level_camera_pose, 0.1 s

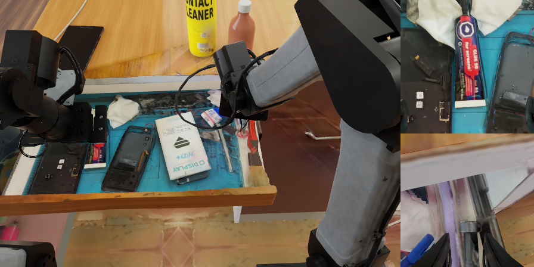R 93 518 492, 14 74 65, 98 -1 -19, 29. L -245 442 356, -2 88 47, 100 0 4, 98. Camera 545, -2 79 62, 100 2 0
R523629373514574565598499481029 L439611339498588547600500504098

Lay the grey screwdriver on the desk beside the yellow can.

R524631373512575564598499482027 L439614341497587549600501506098
